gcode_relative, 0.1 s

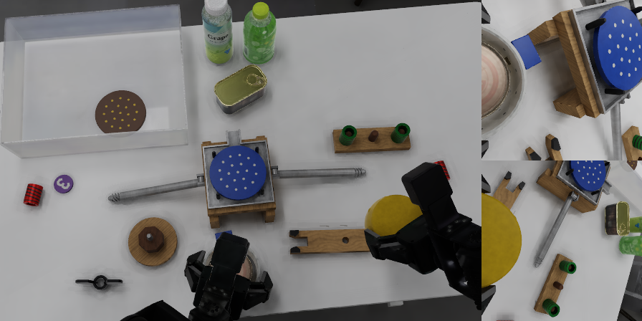R 418 -227 169, 50 29 -82, 50 -86 0, 88. L 383 21 20, 61 -22 -76, -34 -94 0, 106. Camera 217 14 1034, 33 -1 -94, -3 -100 0

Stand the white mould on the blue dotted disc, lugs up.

T1 G91 G1 X0.0 Y0.0 Z0.0 A0.0 B0.0 C0.0 S78.3
T2 G91 G1 X0.0 Y0.0 Z0.0 A0.0 B0.0 C0.0 S104.4
